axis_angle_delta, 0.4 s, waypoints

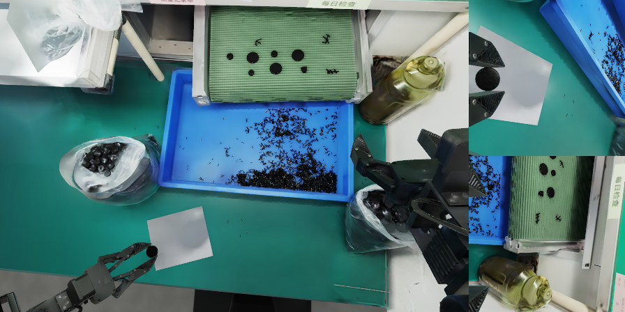R 318 -233 299, 78 1 -62, 9 -99 10, 103. L 10 294 76, 43 -58 -69, -80 -59 0, 31. Camera 159 20 791, 19 8 -98, 7 -100 -7

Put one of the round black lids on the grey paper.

right position: 0.0 0.0 0.0
left position: -1.0 -0.8 -3.9; rotation: 0.09 0.08 0.99 0.1; gripper: 1.8
